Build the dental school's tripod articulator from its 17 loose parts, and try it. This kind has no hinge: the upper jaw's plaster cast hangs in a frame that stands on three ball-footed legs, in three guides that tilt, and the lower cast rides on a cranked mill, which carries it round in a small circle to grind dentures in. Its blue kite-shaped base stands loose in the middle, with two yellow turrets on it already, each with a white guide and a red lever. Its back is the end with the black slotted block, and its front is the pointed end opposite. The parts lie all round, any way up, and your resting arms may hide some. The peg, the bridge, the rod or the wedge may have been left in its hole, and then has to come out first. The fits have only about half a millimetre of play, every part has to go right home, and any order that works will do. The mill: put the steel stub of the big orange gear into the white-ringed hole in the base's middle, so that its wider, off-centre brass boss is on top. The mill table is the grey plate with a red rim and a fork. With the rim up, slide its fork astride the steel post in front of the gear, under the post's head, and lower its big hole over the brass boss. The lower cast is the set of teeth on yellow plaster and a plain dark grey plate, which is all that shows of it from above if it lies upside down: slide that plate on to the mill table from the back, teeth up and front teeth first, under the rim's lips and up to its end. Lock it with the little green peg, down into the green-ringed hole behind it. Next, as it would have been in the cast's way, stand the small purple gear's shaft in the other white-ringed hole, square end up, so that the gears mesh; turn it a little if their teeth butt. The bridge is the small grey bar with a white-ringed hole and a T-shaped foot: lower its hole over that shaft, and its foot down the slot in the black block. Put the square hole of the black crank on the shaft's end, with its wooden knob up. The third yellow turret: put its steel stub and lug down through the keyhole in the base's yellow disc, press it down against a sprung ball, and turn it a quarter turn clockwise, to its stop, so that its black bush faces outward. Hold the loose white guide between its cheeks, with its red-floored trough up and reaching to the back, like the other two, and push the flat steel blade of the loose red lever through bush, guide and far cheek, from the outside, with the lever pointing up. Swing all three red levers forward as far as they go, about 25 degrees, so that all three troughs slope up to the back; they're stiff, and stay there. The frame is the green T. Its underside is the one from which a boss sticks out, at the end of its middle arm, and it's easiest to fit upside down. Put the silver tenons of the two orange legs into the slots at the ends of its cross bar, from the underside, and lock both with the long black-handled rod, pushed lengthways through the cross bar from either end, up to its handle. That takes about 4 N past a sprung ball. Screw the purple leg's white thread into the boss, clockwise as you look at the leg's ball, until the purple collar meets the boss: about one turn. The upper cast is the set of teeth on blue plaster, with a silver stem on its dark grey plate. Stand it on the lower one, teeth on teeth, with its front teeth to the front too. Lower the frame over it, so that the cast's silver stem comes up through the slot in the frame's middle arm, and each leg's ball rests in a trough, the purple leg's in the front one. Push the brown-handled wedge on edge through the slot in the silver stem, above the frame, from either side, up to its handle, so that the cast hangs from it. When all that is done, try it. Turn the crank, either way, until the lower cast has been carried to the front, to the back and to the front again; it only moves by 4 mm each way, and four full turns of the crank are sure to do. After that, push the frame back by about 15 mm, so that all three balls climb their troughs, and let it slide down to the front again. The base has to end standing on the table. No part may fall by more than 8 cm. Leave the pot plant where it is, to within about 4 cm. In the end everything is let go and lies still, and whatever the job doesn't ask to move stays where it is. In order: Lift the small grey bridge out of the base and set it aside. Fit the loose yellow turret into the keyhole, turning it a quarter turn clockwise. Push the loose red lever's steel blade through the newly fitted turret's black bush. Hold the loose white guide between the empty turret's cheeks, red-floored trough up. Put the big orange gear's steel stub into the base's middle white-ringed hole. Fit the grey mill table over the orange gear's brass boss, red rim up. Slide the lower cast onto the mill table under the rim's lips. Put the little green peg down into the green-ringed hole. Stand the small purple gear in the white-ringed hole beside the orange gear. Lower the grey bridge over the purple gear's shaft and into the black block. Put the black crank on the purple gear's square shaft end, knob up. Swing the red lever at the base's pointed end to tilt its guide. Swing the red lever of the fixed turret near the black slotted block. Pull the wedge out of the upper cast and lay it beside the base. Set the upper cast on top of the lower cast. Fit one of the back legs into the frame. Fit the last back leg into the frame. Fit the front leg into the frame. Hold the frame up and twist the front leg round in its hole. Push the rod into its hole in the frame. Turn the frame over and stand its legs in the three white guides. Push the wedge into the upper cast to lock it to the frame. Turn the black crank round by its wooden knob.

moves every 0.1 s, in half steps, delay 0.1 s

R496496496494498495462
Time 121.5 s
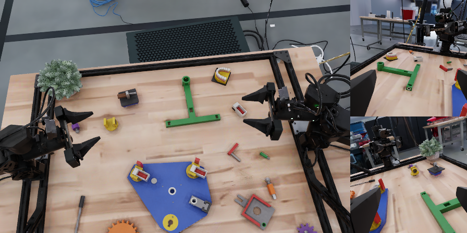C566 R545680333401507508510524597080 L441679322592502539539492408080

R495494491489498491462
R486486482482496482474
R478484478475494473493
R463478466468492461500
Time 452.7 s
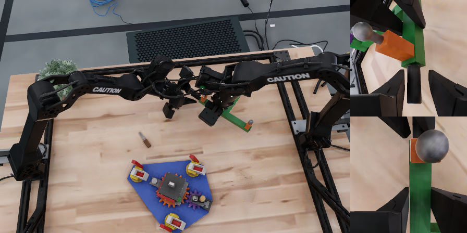C566 R527711350481597516559498581020 L516710359586551501458571443022

L500500504
hold
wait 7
L492496501
L486492501
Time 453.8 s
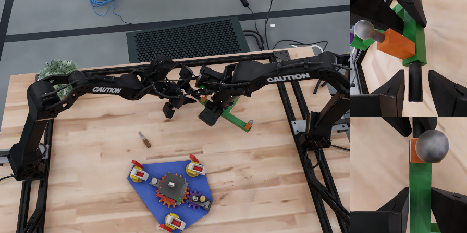C566 R527711350481597516559498581020 L516710360586551501459571443022

L472482497502502498500
L460472494504502496500
R496498496499496506490 L447456483513508489517
R491494489499492512490 L442440474522514482517
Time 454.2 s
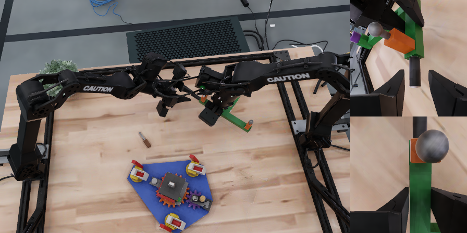C566 R527711350480597516559499581020 L509705359587549502460573445025

R482486478500484524490 L436428455533522473511
R477478472501478532490 L433422443541526468500
R474468461502472542490 L425424430548526467500
R473458453503466551490 L419428425552524465500
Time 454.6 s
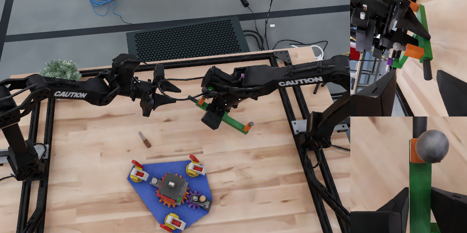C566 R524708346462592512548508587020 L497690350595532498469591471039

R477452447507462555490 L416438421554522465500
R481448448509462553490 L412446419554522465500
R473442449511464553490 L429460426547518471500
R463438450513464554490 L448472436539514476500
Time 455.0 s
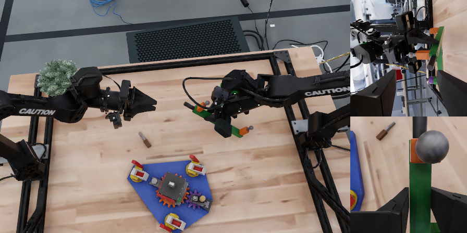C566 R519698335430571502520518596020 L481677335599510490491599510039

R445432450515464554490 L479482454526508483500
R435428451517464552490 L497490468517506490500
R423424448519466554490 L512494483507502495500
R421426446519466554490 L515500493
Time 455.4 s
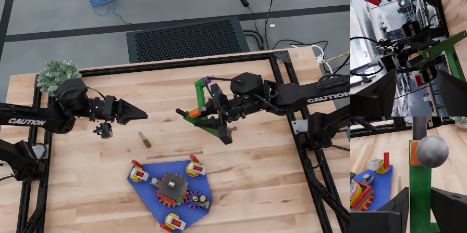C566 R508685325410542487490510599020 L477673327599502485503596527039

R431426443519468554490 L510500499
R442428442519468554490
R459442446517474548490
R473452451516478544490
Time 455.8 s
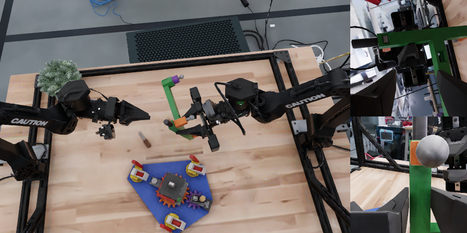C566 R495672314405510469468490594020 L479674326599501485503596527039

R485468466511486531490
R492478477508490521490
R497490490505496509490
R498494496
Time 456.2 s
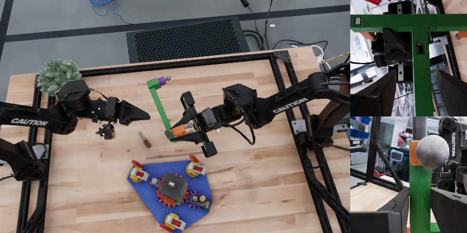C566 R492667307408495460462478590020 L479674326599501485503596527039

hold
hold
hold
hold
hold
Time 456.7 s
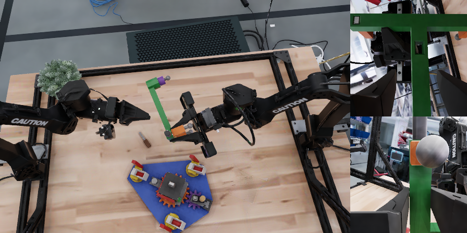C566 R492667307409495460462477590020 L479674326599501485503596527039

hold
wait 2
L506502501
L514504497500500498500
L526502497
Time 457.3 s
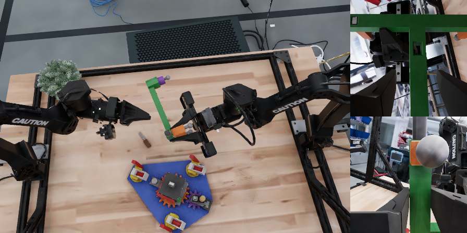C566 R492666307409494460462476590020 L479674326599501485503596527039

L530502497500498496500
L524502498
L520502498
L518500500500500498500
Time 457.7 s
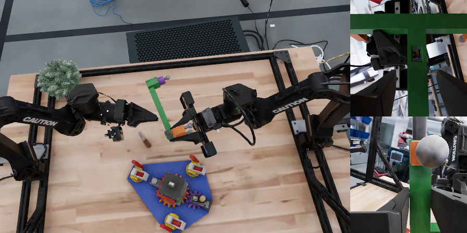C566 R492666307409494460462476590020 L485675326599499486505596527039

L516500498
L512500499
L510498497498500498500
L506500499
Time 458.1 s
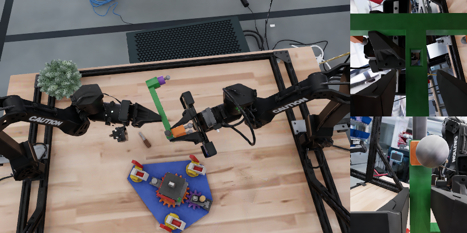C566 R492666307409494460462476590020 L487675325599499485505596527039

L508500499
L510498501
L508498501
L504500498500500500472
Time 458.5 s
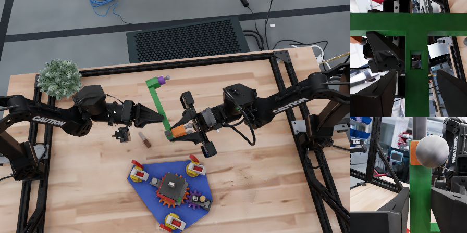C566 R492666307409494460462476590020 L489675325599498485506596527039

L502498500500498500472
L500498500500498500482
L500500502500500500490
L500500502502500500490
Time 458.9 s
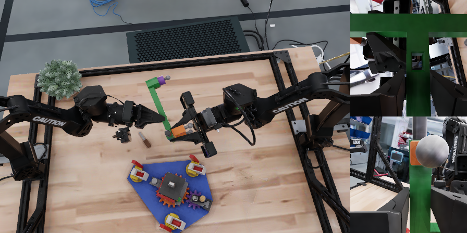C566 R492666307409494460462476589020 L490675324599498486506596527022

L500500500502500500490
hold
hold
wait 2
R500500500498500500514
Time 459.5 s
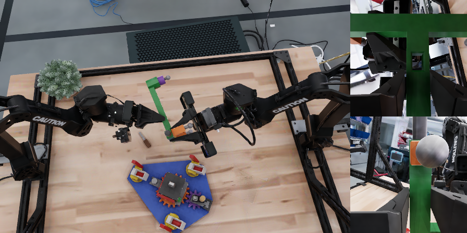C566 R492666307409494460462476590020 L490675325599498485506596527022

R500500498500500502510
R500502500500500500507
R500504502
R500506502
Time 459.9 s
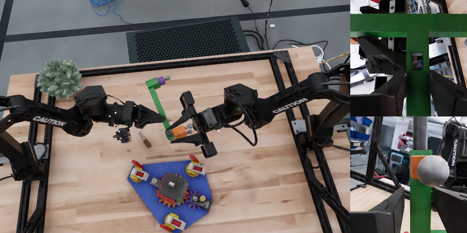C566 R492665307409493460462476589029 L489676325599499486505596527022

L502496498
hold
hold
hold
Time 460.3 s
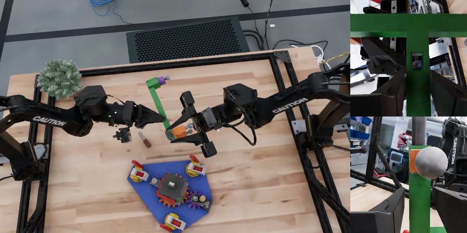C566 R492666307409494460462476590029 L490675325599499486505596527022

hold
R508500503
R515502508
R533504515
R550504523
R566502519498500496500 L506502499494500503490
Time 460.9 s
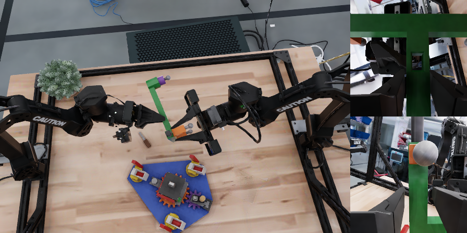C566 R497666309409494460462476590029 L490675325599499486505596527022

R577496510495502493500 L514500497487500507490
R584496486490504483500 L529500495474500515490
R583494470486506477500 L539500490464502520490
R592506461487508467500 L548496483453500529490
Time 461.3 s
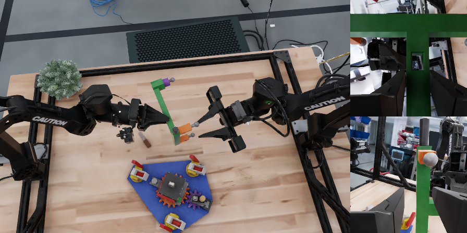C566 R512665309408499461462483591029 L493676324599504485498599515022

R601516458489508465500 L551496475448498535490
R612538467494508463500 L546492466446496539490
R616550482496510463500 L538490462446494539490
R605560499501510468500 L527486456448490541490
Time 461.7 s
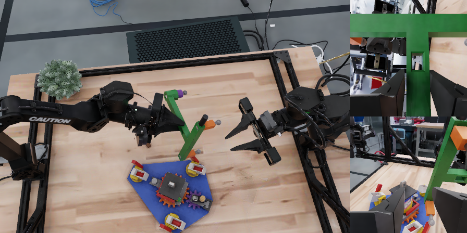C566 R533669302408520466465498594029 L503675318596523483474594479022

R592558507503510474500 L519486452449488543490
R563544508504506484500 L505492448453486544490
R541530508503504490500 L497502447455486546490
R518514506 L488522442455480548490
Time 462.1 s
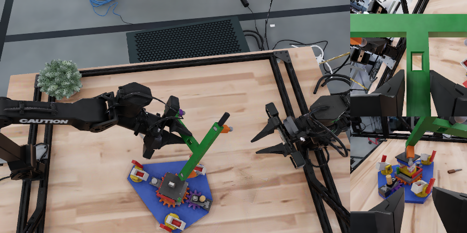C566 R550678303410533472470501595029 L505673308587544480452570447022

R506504501 L482534438457476552490
L471550433458470558490
L461556430459466564490
L450554435468464561490
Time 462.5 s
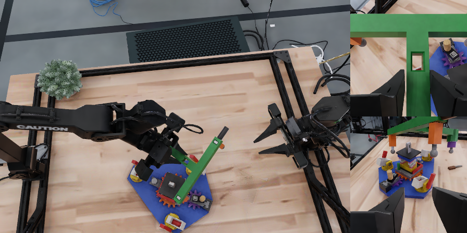C566 R551679303410534472470501595029 L500680295570568478446531422022

L448546440476464556490
L458532460486472541490
L468520475493482527490
L485508490497492512490
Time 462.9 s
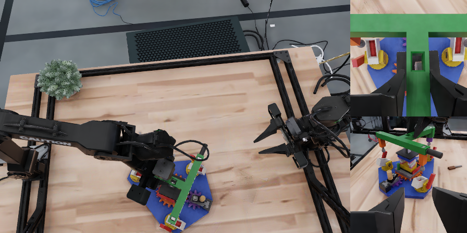C566 R551679303410534472470501595029 L491688284548585480460502409022

L496502500
hold
hold
hold
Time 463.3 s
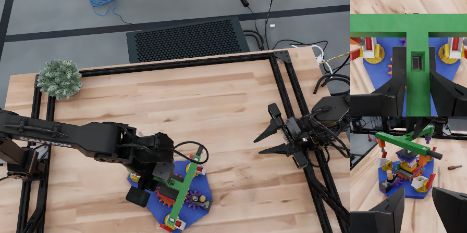C566 R551679303410534472470501595029 L490688284546587481462500408022

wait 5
L500502500
L502502500
L502506500
L500510500
L502508500
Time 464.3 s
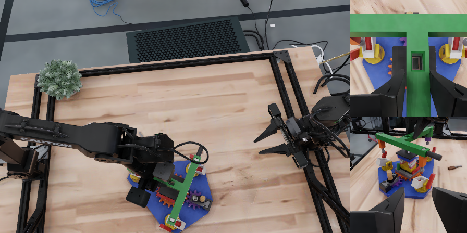C566 R551679303410534472470501596029 L490689284546587481462500408022

L502510500
L500510502
L500512500500500498490
L500510500
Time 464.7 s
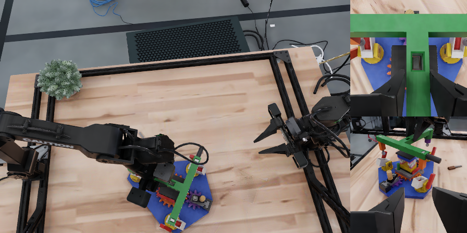C566 R551679303410534472470501596029 L490691284546587481462500408022

L500508500
L500508502
L500510502
L500506500
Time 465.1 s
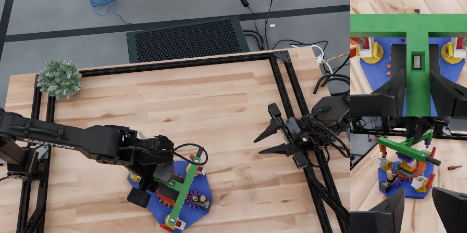C566 R551679303410534472470501596029 L490693284547586481462500408022

L502508500
L500510500
L500512500
L500508500
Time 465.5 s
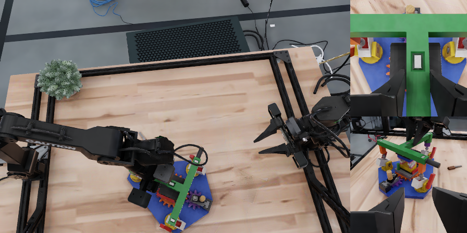C566 R551679303410534472470501596029 L490695284547586481462500408022

L500508500
L500508500
L500510500
L500510500
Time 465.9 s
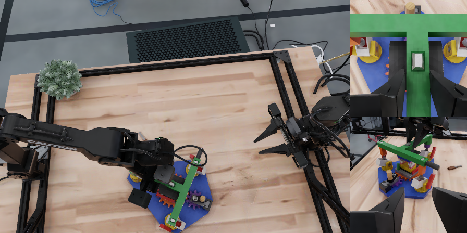C566 R551679303410534472470501596029 L490696284547586481462500408022

L500510500
L500508500
L500508500
hold
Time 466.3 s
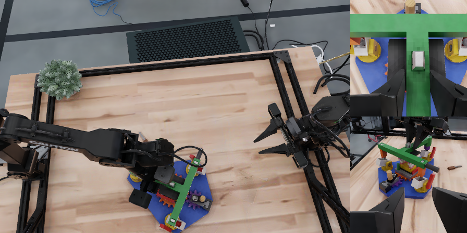C566 R551679303410534472470501596029 L491698284547586481462500408022

hold
hold
hold
L498502500500500500514
L500500502500500500509
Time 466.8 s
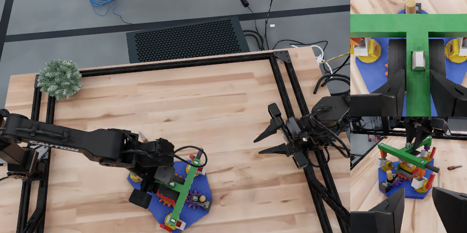C566 R551679303410534472470501596029 L491698284547586481462500408023

L500498500500500500507
hold
hold
hold
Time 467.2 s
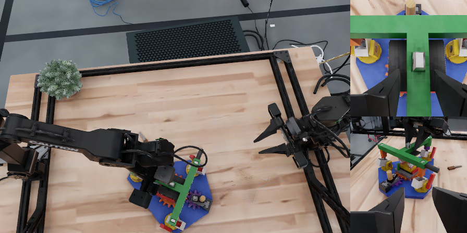C566 R551679303410534472470501596029 L491698284547586481462501408031

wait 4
L496494502
L492488503
L487476509498498502500
L483468512496496502500
L480468520489486505500
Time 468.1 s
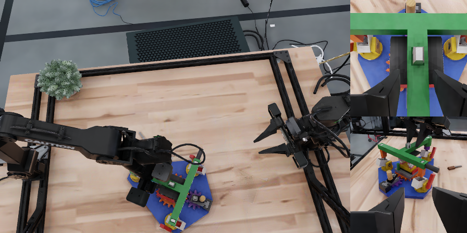C566 R551679303410534472470501596029 L489695285547586481462500407031

L479474526485478511500
L484486535478464516500
L486496537474456519500
L490502541470448523500
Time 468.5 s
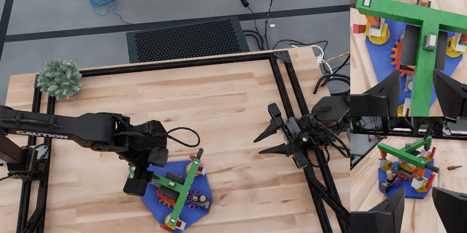C566 R551679303410534472470501596029 L485691291543588479481487403031

L490504541467446525500
L488504541467446525500
L488504539468446523500
L488504539470446523500
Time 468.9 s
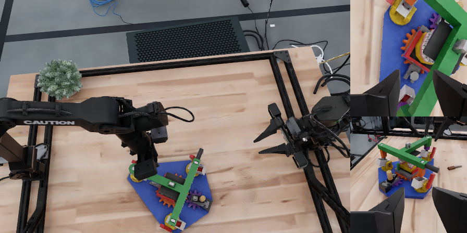C566 R551679303410534472470501596029 L483691299537589475521466408031

L488502537470446523500
L486506537470446523500
L488508537470446523500
L488518535469446525500
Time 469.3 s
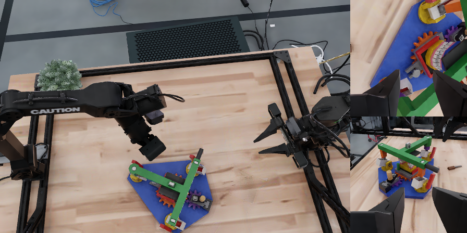C566 R551679303410534472470501596029 L480692307533589470559456432031

L488524535469446525500
L486532535470446523500
L484536535470446523500
L482540534469446525500
